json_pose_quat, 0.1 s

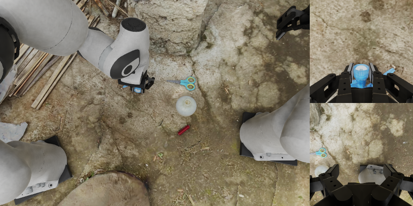R 215 -418 335, 0 0 -100, -33 -94 0, 85. L 249 38 25, -20 6 -98, 32 95 -1, 29. Camera -81 11 853, 30 -4 -95, -13 -99 0
{"right": {"position": [0.215, -0.418, 0.335], "rotation": [0.001, 0.986, -0.169, -0.002], "gripper": 0.085}, "left": {"position": [0.249, 0.038, 0.025], "rotation": [0.103, -0.160, -0.982, -0.014], "gripper": 0.029}}

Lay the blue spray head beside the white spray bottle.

{"left": {"position": [0.251, 0.037, 0.027], "rotation": [0.102, -0.159, -0.982, -0.014], "gripper": 0.000}}
